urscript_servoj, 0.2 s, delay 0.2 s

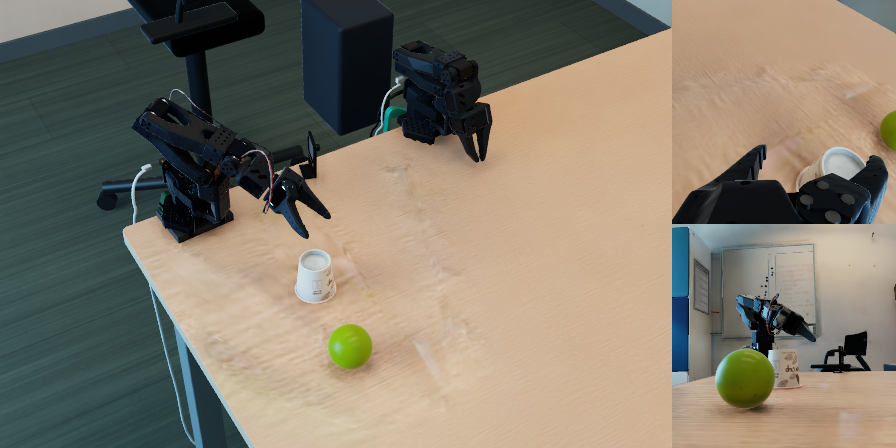R joints -35 -58 79 9 -73, 177 116 87, 70 49 -51, 66 -72 21, 70. Camera 1017 -431 998, -61 42 -68, 56 83 0
servoj([-0.6086, -1.0105, 1.3819, 0.1555, -1.2697])
rq_move(99)

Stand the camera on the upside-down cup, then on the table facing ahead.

servoj([-0.9888, -0.9791, 0.9987, 0.8535, -0.9460])
rq_move(118)
